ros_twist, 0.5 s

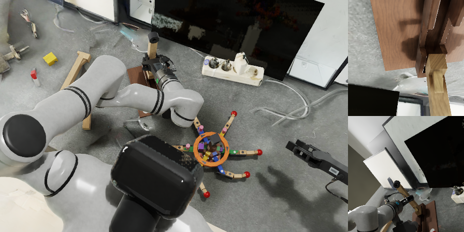R 339 -201 288, 23 90 -38, 60 -44 -67, 42. L 454 291 124, 54 68 -50, -73 67 14, 22. Camera 2 -65 1013, 32 19 -93, 51 -86 0

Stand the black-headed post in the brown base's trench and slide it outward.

right_twist: {linear: {x: 0.000, y: 0.000, z: 0.000}, angular: {x: 0.00, y: 0.00, z: 0.00}}
right_gripper: {position: 0.043}
left_twist: {linear: {x: -0.009, y: 0.008, z: -0.009}, angular: {x: -0.10, y: -0.10, z: -0.01}}
left_gripper: {position: 0.000}
